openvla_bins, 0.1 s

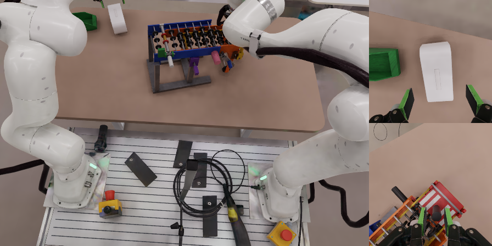R 220 -358 1030, 22 11 97, 85 47 -24, 30. L -315 -526 1203, -1 40 92, 96 -25 12, 84. Camera 1010, 1 -40 -92

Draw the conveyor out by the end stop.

128 128 128 142 136 123 91 128 128 128 128 128 128 254
